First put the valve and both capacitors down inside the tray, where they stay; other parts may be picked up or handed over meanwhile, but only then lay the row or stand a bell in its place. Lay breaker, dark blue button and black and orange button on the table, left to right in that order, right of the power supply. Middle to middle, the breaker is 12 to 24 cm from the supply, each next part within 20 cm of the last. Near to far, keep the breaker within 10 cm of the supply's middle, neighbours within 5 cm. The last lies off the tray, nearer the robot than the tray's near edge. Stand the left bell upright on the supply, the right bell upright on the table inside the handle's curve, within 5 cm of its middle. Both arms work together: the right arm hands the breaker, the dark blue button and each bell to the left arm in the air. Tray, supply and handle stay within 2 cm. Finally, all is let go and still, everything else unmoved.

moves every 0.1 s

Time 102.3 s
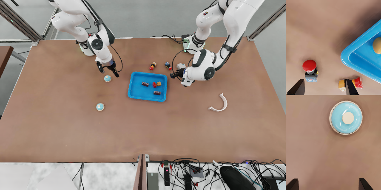C570 R437716379506600505452498588087e376568438 L560706374470582549415500448066e627572419

R411504488501513495500
R423510492500510496500
R447514498500506497500
R466517504500503497500
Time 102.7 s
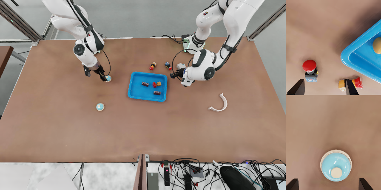C570 R412720372510599505464499593087e370567439 L560706374470582549415500448066e627572419

R484514508
R492513509
R494510508
R495506508
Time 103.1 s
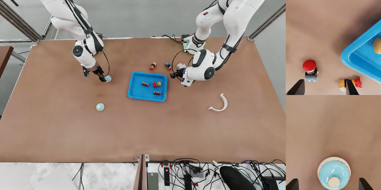C570 R410723372510599504464500593087e371567437 L560706374470582549415500448066e627572419

R496504508
R496502507
R496502507
R496502507
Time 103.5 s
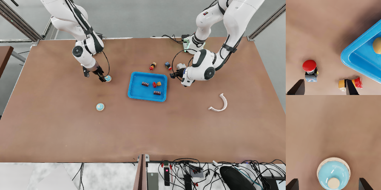C570 R410723372511599505464500593087e371568437 L560706374470582549415500448066e627572419

R496502507
R497501506
R498500504
R500498502
